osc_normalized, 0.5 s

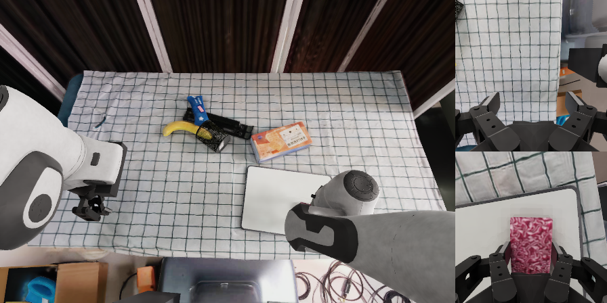R 366 -273 38, 1 0 -100, -97 25 -1, 52. L 331 249 313, 0 -1 -100, -100 -2 0, 85. Camera 203 -23 857, 40 4 -92, 7 -100 -1

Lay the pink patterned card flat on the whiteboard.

[-0.004, 0.000, -0.010, 0.000, 0.000, 0.000, 0.72, 0.000, 0.000, 0.000, 0.000, 0.000, 0.000, -1.00]
